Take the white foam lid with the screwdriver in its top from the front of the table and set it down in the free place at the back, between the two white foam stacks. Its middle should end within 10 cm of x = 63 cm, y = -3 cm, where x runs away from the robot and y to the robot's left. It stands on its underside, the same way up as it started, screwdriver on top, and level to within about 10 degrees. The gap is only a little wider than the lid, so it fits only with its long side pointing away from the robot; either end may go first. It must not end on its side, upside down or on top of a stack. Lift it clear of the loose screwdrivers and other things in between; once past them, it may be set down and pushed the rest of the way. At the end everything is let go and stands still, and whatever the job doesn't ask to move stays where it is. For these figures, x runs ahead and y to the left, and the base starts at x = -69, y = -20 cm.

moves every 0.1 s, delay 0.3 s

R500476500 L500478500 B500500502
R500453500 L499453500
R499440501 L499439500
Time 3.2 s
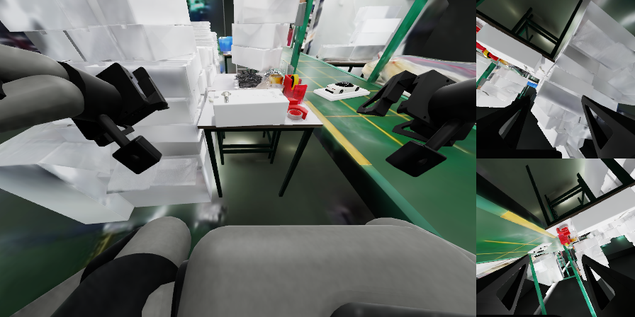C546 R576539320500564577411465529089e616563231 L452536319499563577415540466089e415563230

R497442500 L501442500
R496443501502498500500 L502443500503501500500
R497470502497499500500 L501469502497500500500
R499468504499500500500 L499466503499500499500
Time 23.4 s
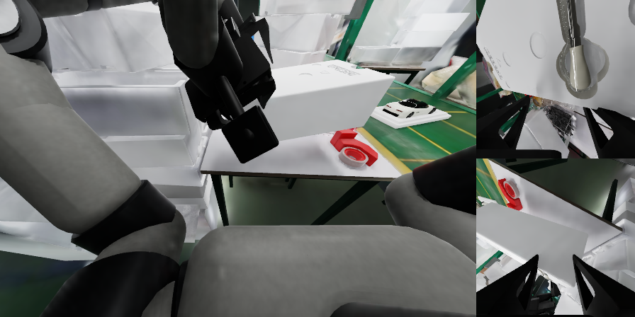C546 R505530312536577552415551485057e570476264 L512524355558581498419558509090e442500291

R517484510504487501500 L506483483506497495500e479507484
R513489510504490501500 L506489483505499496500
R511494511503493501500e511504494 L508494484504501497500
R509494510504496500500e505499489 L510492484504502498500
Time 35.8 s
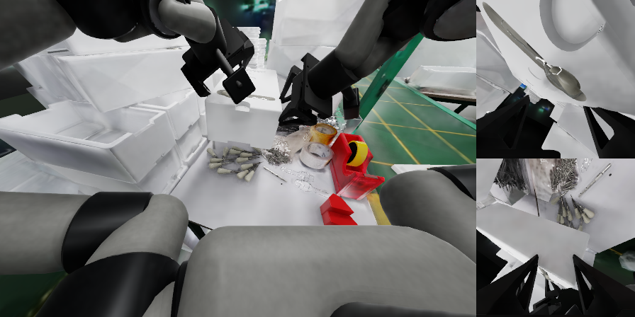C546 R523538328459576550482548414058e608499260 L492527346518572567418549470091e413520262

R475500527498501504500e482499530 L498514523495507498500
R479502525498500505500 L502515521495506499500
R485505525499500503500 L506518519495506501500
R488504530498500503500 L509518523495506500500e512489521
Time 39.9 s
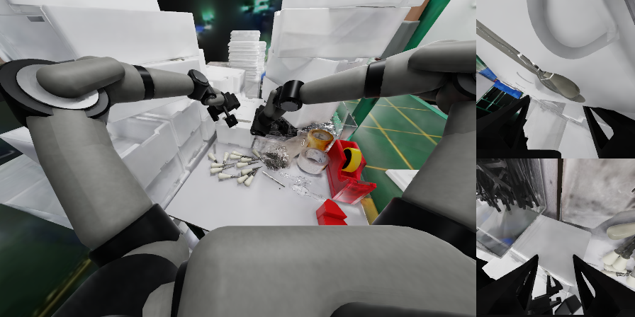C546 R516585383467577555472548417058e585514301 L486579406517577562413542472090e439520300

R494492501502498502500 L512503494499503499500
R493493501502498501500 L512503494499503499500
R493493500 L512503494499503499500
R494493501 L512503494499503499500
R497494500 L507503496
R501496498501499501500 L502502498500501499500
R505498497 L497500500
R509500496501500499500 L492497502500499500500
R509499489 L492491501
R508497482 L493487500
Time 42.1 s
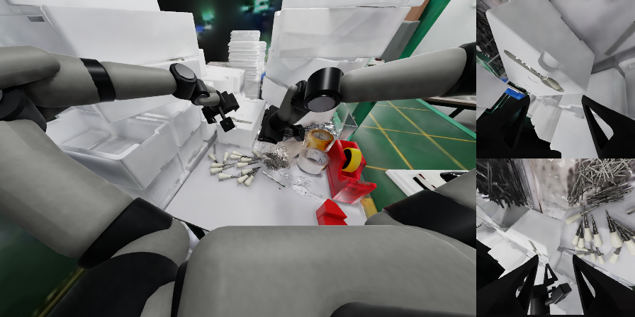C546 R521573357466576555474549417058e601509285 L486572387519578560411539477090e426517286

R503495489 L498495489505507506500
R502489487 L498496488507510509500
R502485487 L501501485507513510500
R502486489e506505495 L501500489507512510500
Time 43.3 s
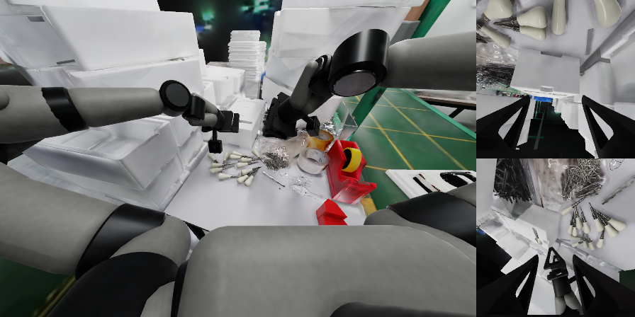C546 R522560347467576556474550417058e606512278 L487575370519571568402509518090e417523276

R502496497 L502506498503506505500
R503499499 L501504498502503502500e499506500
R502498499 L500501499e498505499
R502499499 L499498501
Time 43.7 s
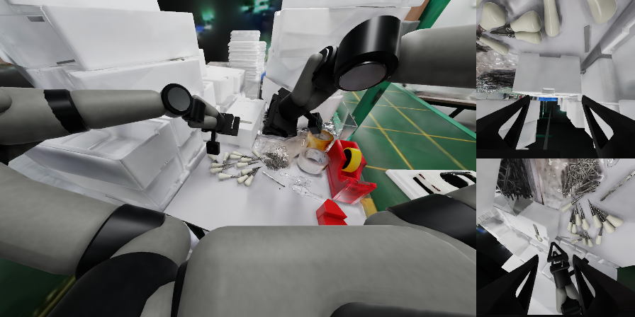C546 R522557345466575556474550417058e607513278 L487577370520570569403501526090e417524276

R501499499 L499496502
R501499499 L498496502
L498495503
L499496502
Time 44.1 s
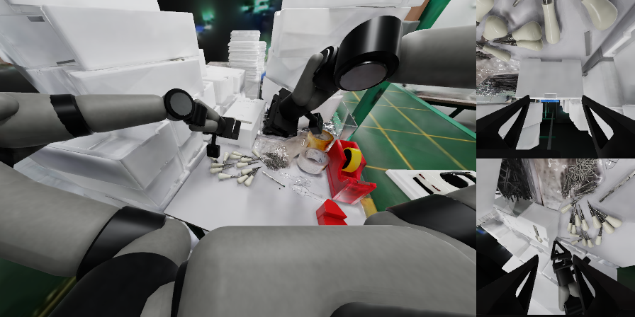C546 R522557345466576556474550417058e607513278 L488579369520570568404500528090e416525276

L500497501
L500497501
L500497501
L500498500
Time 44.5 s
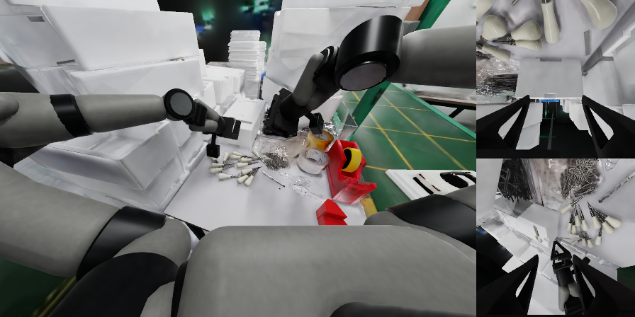C546 R522557344467576556474550417058e607513278 L488579369520570569404500528090e417525277

hold
L500498501
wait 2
L508512502499502500500
L514523504499504501500
L514526510498503501500
L511519516
L508510519
L507508517
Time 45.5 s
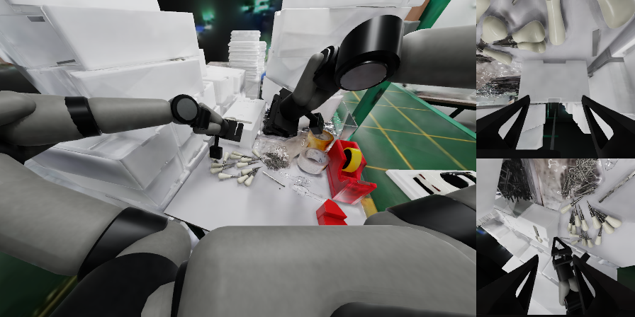C546 R522557344467576556474550417058e607513278 L491583370523570568405500532090e418525279

L505506517e517484516
L504504516e518483515
L506499517
L507494520
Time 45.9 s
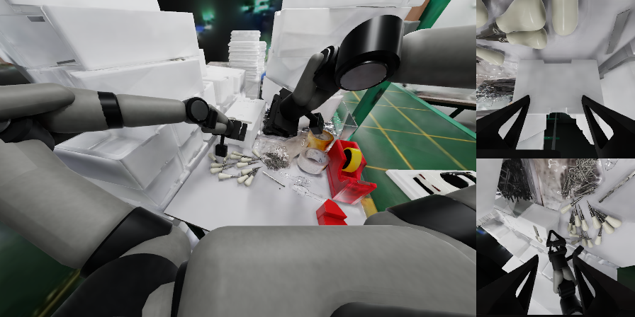C546 R522557344467576556474550417058e607513278 L495587377523570568405500532090e424523287

L506498520502499500500
L507501519
L507503519501500499500e517496514
L507503521501500499500e518497514
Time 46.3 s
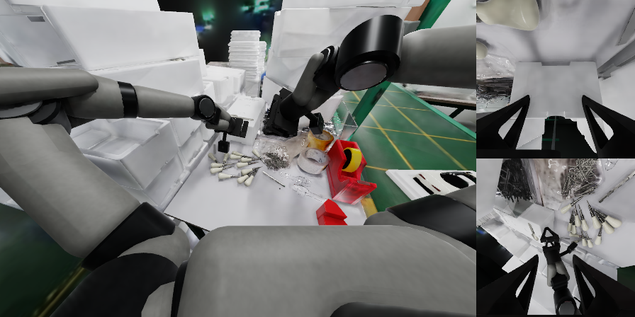C546 R522557344467576556474550417058e607513278 L496587384522570568405499532090e430519292

L505503523502499500500
L506500524503499499500
L507504522503499499500
L506504520503499499500
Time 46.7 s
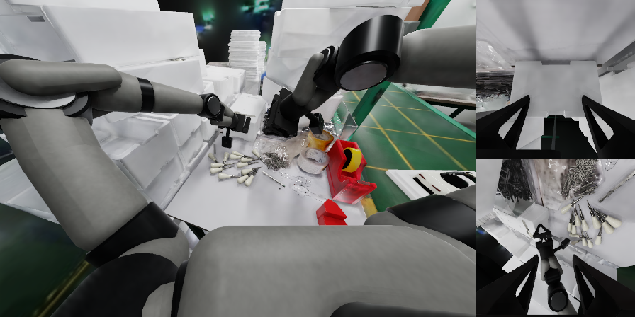C546 R522557344467576556474550417058e607513278 L499587393523568570405499532090e436519297

L504504516
L502503513501499499500
L501503512502499500500
L501504510
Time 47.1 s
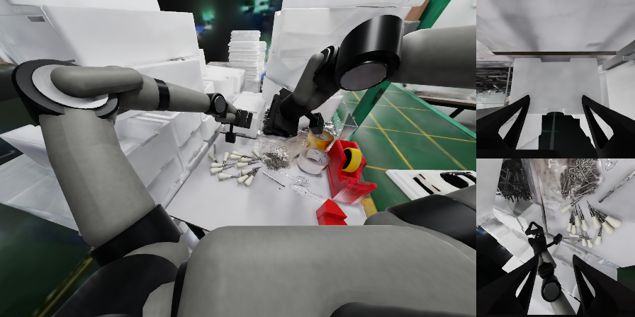C546 R522557344467576556474550417058e607513278 L502586402524564573405500531090e441521302

L500504508501499500500
L500502508
L500502508501499499500
L500502508502499499500
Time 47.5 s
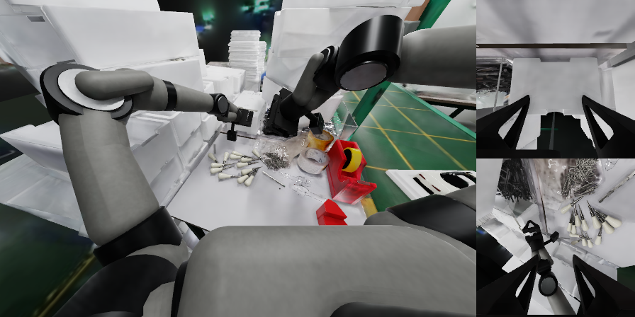C546 R522557344467576556474550417058e607513278 L503586406524562575405500531090e444522304

L500503505
L499503503
L498502502
L498502502
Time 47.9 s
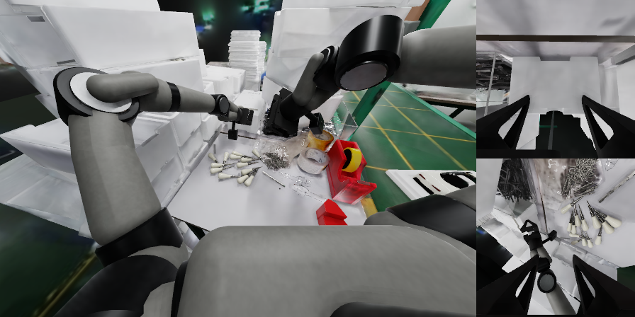C546 R522557344467576556474550417058e607513278 L504586409524560577405500530090e446523305

L498502501
L498502501
L499501501
hold
hold
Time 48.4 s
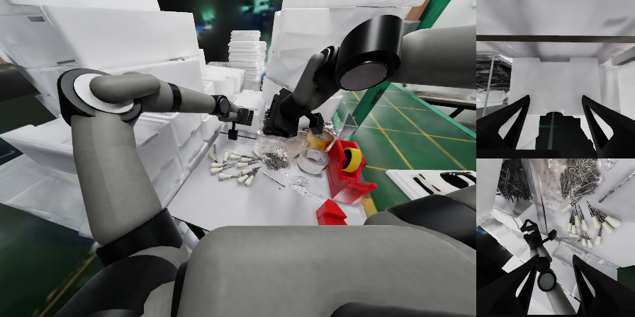C546 R522557344467576556474550417058e607513278 L503587409524560577405500530090e446524305

L495495487
L490490473
L490490477
L491478483
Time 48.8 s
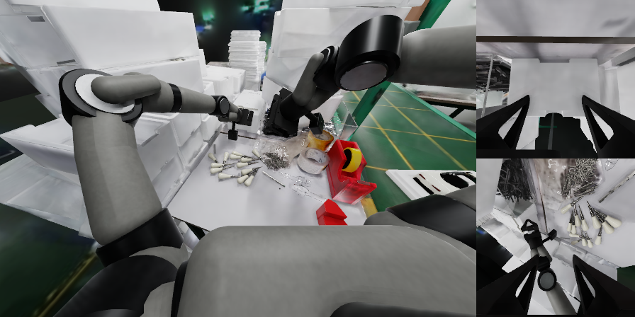C546 R522557344467576556474550417058e607513278 L503587408524560577405500530090e445524304

L491474476
L493477474
L493472472
L495466466
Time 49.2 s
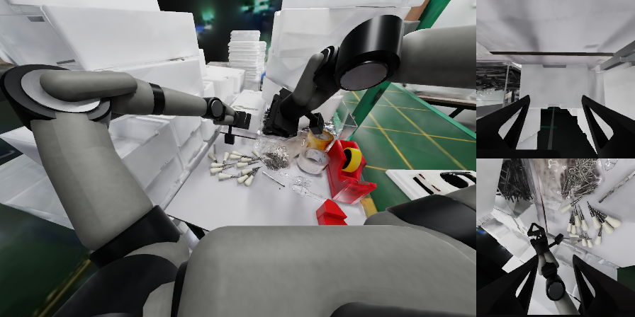C546 R522557344467576556474550417058e607513278 L500585398525561576405501530090e437521299

L499458465e480482470
L499455469
L500470482
L499486495
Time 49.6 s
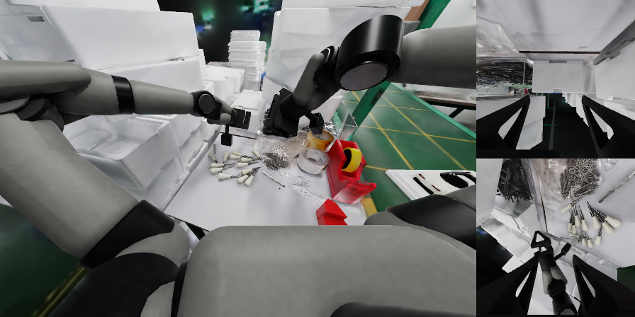C546 R522557344467576556474550417058e607513278 L499576386525560576405501530090e429517289

L498498498
L498500498
L498500498
L498500498
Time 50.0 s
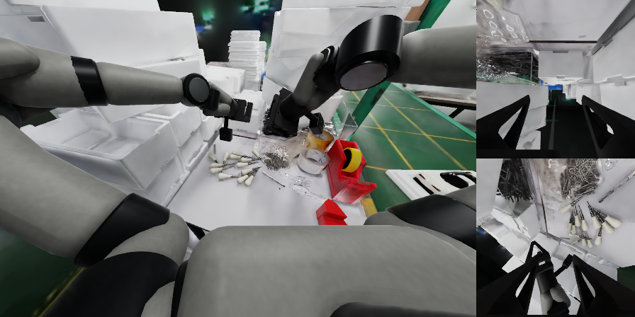C546 R522557344467576556474550417058e607513278 L499565380525558577405501531090e425513283

L500500498
hold
hold
hold
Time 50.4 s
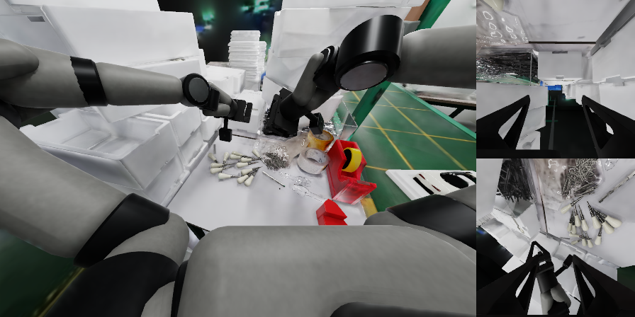C546 R522557344467576556474550417058e607513278 L499566380525559577405500530090e425513283

hold
hold
hold
hold
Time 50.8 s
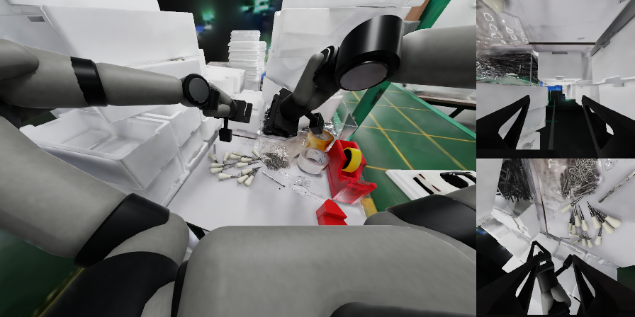C546 R522557344467576556474550417058e607513278 L499566380524559577405500530090e425513283

hold
hold
hold
hold
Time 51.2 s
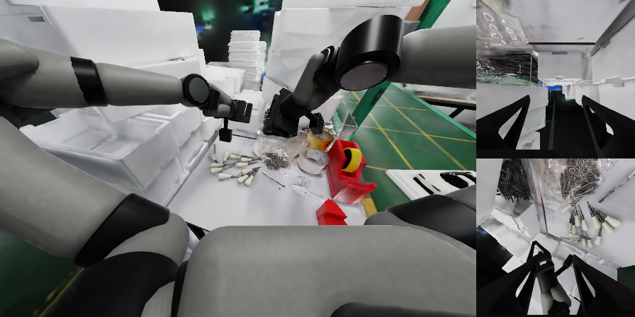C546 R522557344467576556474550417058e607513278 L499566380524559577405500530090e425513283

hold
hold
hold
hold
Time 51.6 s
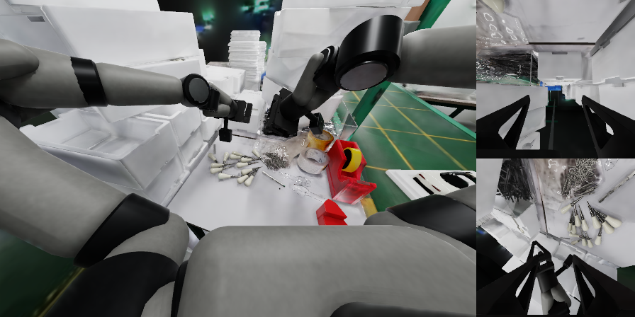C546 R522557344467576556474550417058e607513278 L499566380524559577405500530090e425513283

done
